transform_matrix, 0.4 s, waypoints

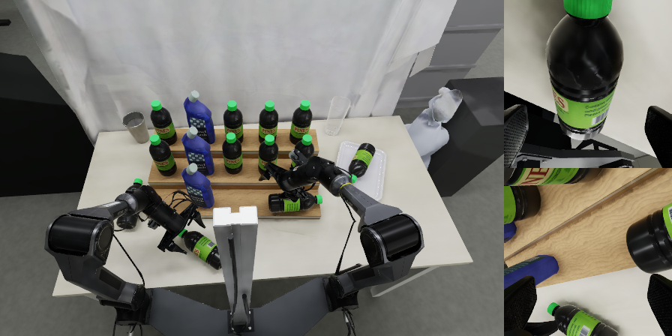R 300 -122 178, 28 49 -82, -45 -69 -57, 86. L 176 146 95, -22 -47 -85, 79 -60 12, 90. Camera -159 -22 976, 56 -4 -83, -6 -100 0
right matrix: 0.849 -0.451 0.276 0.300 -0.527 -0.691 0.495 -0.122 -0.032 -0.565 -0.824 0.178; gripper: 0.086
left matrix: 0.567 0.793 -0.223 0.176 0.649 -0.597 -0.471 0.146 -0.507 0.122 -0.853 0.095; gripper: 0.090

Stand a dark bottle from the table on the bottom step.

right matrix: 0.532 -0.817 0.222 0.291 -0.814 -0.422 0.398 -0.172 -0.232 -0.392 -0.890 0.150; gripper: 0.087
left matrix: 0.567 0.793 -0.225 0.176 0.648 -0.598 -0.472 0.146 -0.508 0.121 -0.853 0.095; gripper: 0.089
